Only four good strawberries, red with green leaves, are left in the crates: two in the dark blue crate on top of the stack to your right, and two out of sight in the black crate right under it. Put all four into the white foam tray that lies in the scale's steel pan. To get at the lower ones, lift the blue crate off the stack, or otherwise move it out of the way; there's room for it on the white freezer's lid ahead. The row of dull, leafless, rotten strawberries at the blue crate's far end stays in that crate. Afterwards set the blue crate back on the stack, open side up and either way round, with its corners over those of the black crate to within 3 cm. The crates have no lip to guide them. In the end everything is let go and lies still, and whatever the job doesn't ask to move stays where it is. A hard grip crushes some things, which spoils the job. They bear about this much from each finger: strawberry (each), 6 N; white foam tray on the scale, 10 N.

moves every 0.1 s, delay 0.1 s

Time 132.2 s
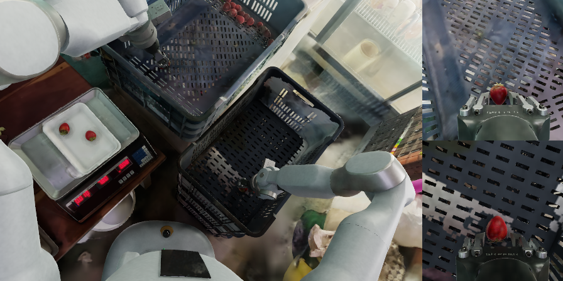C569 R589784290499600503593502464048e621625271 L499695378530593522553502415036e446571294

R500502502500500500495 L502501501500500499495
R500500503501500500495 L501499501501500499495
R499500502501500500495
R499500502500500500495
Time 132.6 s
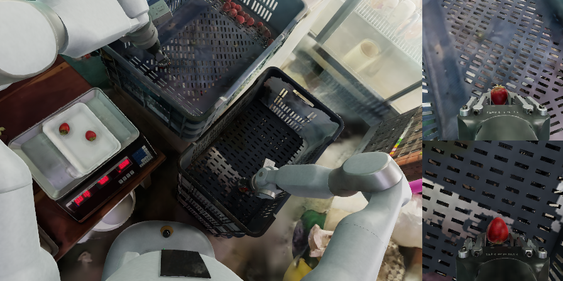C569 R589784290499600503593502463042e621626271 L499696379531592522554502416032e445573295

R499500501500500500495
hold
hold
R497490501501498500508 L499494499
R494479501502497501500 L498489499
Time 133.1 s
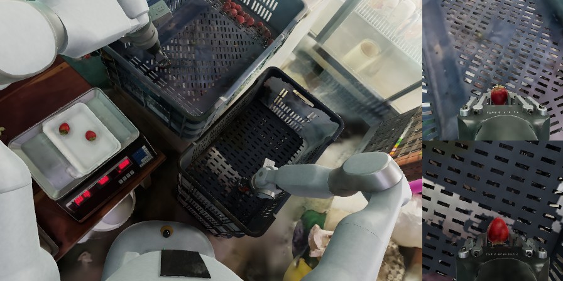C569 R589783291499600504593502465041e622625271 L499695378531592522554502416031e445572294

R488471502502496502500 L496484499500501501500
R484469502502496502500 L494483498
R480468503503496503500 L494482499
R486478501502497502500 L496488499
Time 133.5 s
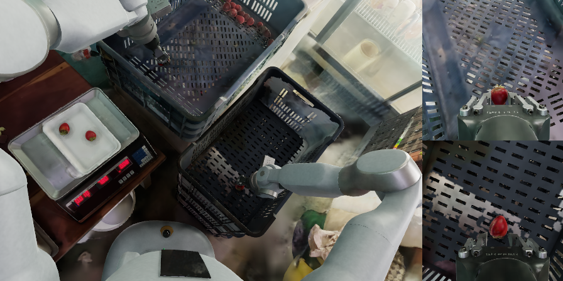C569 R582771292496600508595507470039e624617270 L498688378531593522553502415031e444568292

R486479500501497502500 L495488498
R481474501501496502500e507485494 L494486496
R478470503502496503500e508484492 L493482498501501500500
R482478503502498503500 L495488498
